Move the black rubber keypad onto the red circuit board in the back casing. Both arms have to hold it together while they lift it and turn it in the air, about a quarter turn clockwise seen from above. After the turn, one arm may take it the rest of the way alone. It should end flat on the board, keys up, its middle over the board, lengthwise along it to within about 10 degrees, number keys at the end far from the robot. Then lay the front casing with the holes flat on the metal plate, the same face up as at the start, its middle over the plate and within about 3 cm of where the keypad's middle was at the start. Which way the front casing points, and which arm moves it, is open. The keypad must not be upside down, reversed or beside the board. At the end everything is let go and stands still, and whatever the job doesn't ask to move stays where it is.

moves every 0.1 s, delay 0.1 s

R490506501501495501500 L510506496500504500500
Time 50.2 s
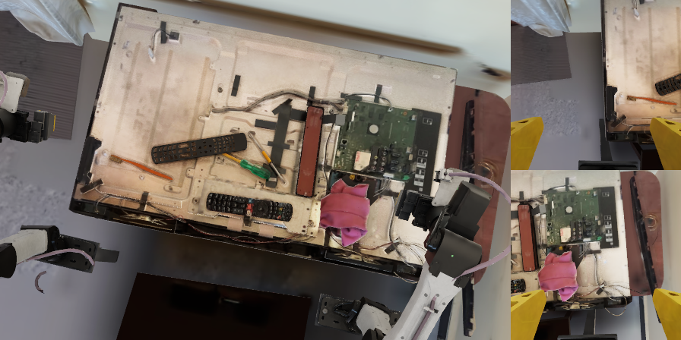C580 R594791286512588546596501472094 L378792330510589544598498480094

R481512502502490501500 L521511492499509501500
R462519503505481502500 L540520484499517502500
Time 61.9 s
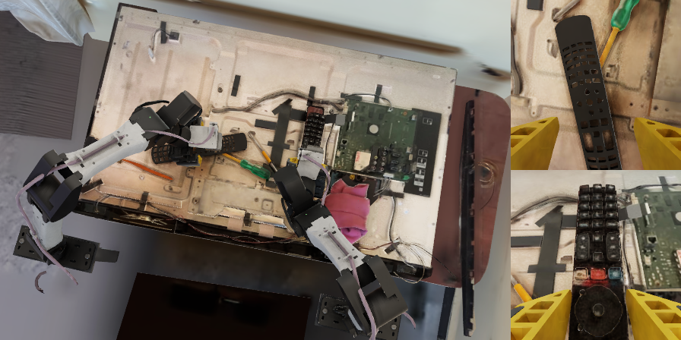C580 R536851321517566573597500477047 L463853327539592499500499400066

R502522514497493502490 L494491501500485500500
R496522506497494502490 L496486501502492499500
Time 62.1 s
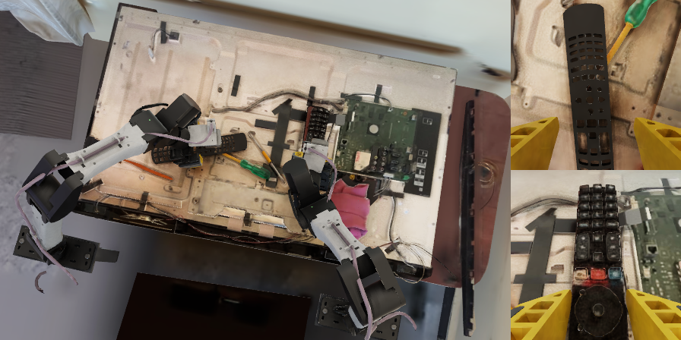C580 R538854325516566573598500479047 L462855327539592501512496401066

R496523502497496502490 L497485502504495499500
R497521499498497502490 L497485501504497499500
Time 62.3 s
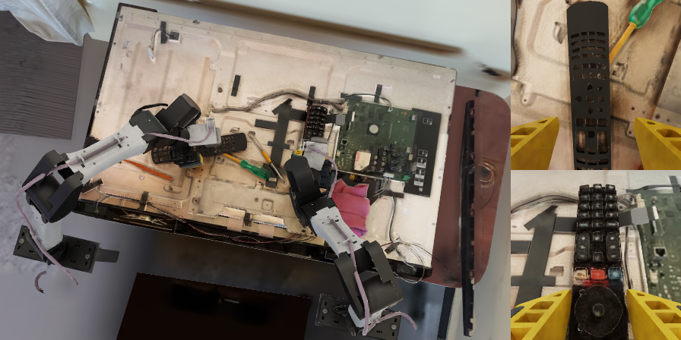C580 R538856326514567573598500481047 L462855327538592501515495401066

R499520497497497501490 L497486501504497499500
R500518494496498501490 L498488502503498499500
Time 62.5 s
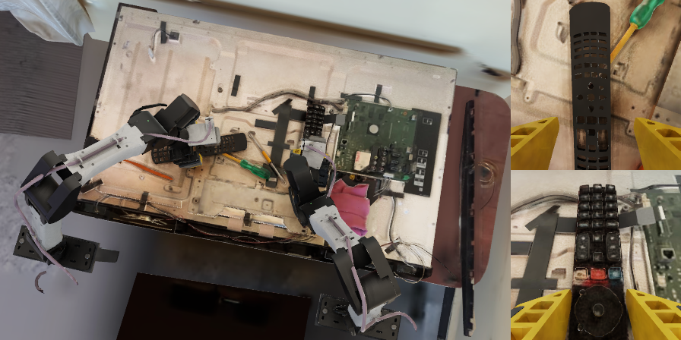C580 R537857327513566574598501482047 L462854327539592503516496401066

R501518492496498501490 L499494501
R501516493496498501490
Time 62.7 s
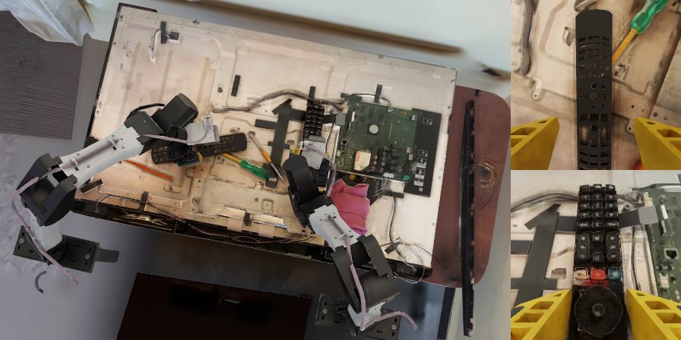C580 R537858328513566574598501482047 L461852328540592505517498402066

R501515492496498501490
R501514493496498501490
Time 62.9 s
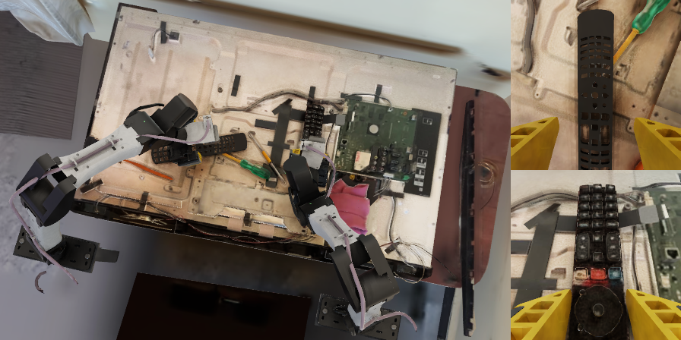C580 R537859328513566574598501482047 L461852328539592505518498402066

R501513493496499501490
R501513493496499501490
R501513493496498501490
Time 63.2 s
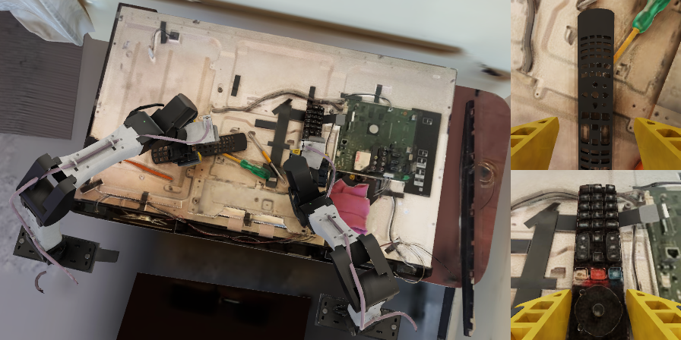C580 R537859327513566574598501482047 L461852328539592505518498402066

R501511494497499501490
R501507496
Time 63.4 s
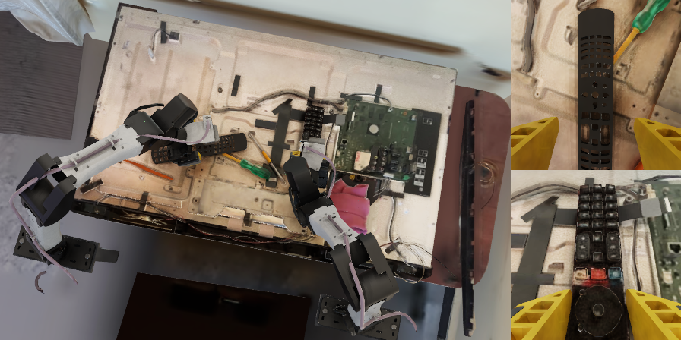C580 R537861326512567573599501483047 L461852328539592505518498402066

R500502499
hold
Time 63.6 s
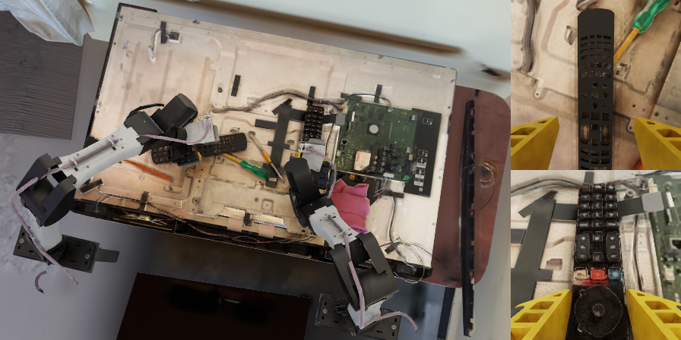C580 R537862326512568572599501483047 L461852328539592505518498402066

hold
R500501499499500500535
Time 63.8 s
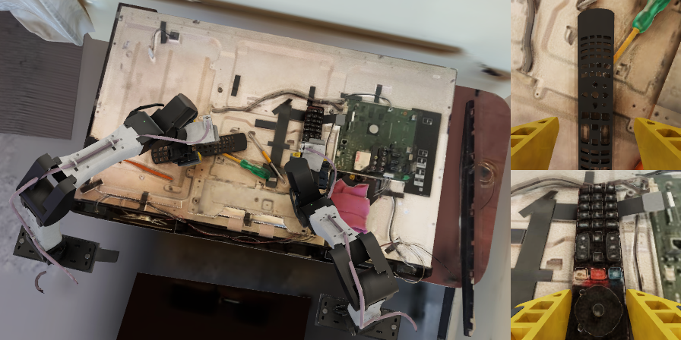C580 R537862326511568572599501483047 L461852328539592505518498402066

R500500499500500500534
R500500499500500500519
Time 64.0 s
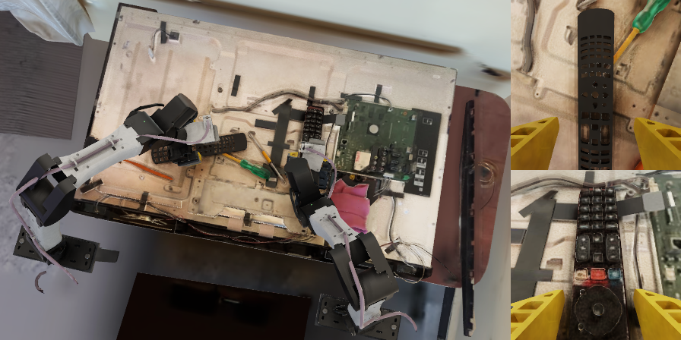C580 R537862326511568572599501484070 L461852328539592505518498402066

hold
R500492500 L501509500498500500500
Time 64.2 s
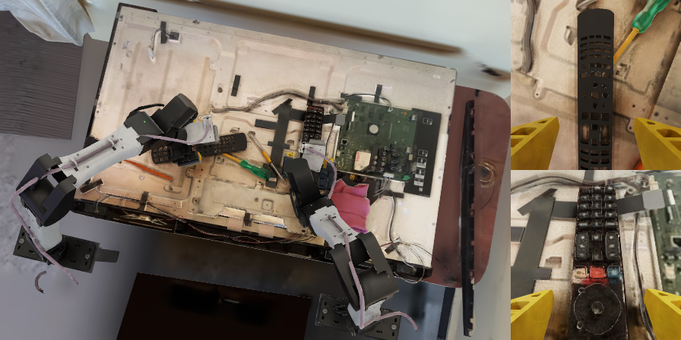C580 R537862325511568572599501484079 L461852328539592505518498402066

R500486498 L501518500495500499500
R503471495 L502530500492500499500
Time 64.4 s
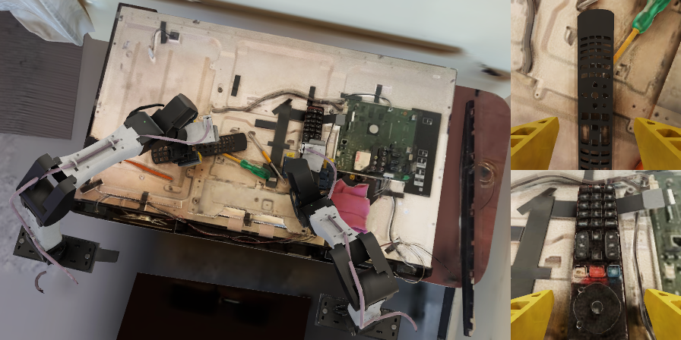C580 R537863325512569571599500484079 L461852328540592506518498402066

R505453495503500501500 L501542500488500499500
R521436493506500503500 L498546498488500501500
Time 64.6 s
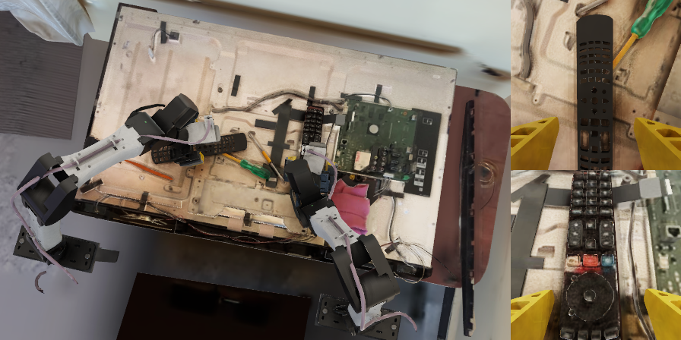C580 R539862322513572568599498484079 L463854328542591504517497401066

R537431491507500503500 L495541498491500502500
R540443490505500502500 L496530499494500501500
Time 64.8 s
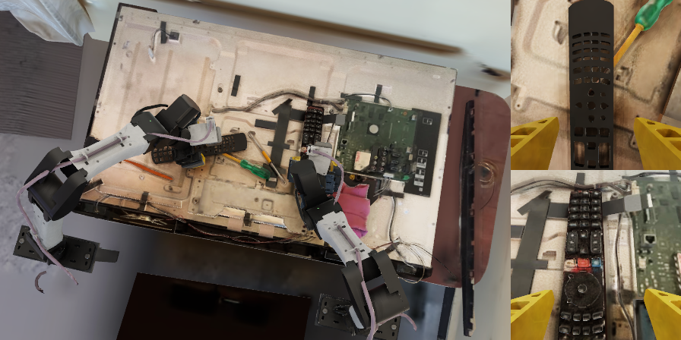C580 R543853321513571569598500482079 L463860327541591500517492402066

R533459489503498500500 L498524500496500500500
R515479492501496500500 L496521500496499501500
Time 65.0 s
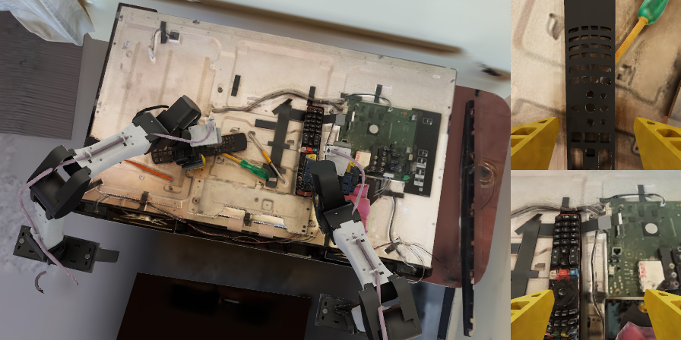C580 R551843319514569571598501480079 L463862327542591499517491402066

R504489495501495500500 L495519500495499502500
R498493497501496500500 L495517500495499502500
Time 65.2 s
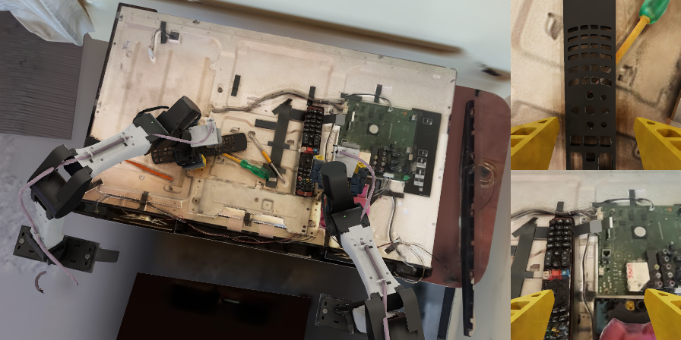C580 R554841318513569571598501480079 L463863327542591499516491402066

R498493498501497500500 L496515501496499502500
R499491499 L496514501496499502500
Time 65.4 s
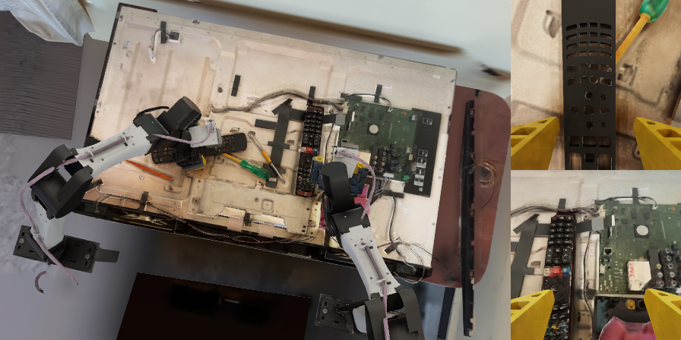C580 R553842318512570571598501482079 L463864327542591499516491402066

R500490499 L496514501496499502500
R500492499 L497511501497499501500
